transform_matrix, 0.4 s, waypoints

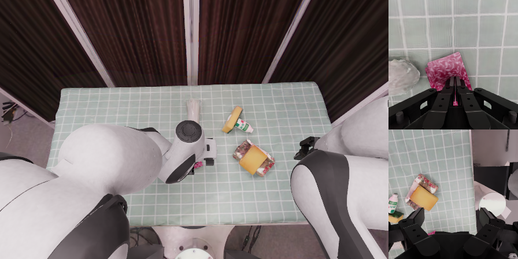R 329 -253 311, -3 2 -100, -100 4 3, 85. L 419 42 26, 1 0 -100, -100 -9 -1, 1. Camera 186 12 886, 40 3 -92, 7 -100 0
right matrix: -0.037 -0.999 -0.026 0.329 -0.999 0.037 0.022 -0.253 -0.021 0.027 -0.999 0.311; gripper: 0.085
left matrix: 0.085 -0.996 0.011 0.419 -0.996 -0.085 0.001 0.042 0.000 -0.012 -1.000 0.026; gripper: 0.001

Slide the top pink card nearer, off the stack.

left matrix: 0.083 -0.997 0.002 0.357 -0.997 -0.083 0.001 0.031 -0.001 -0.002 -1.000 0.025; gripper: 0.000
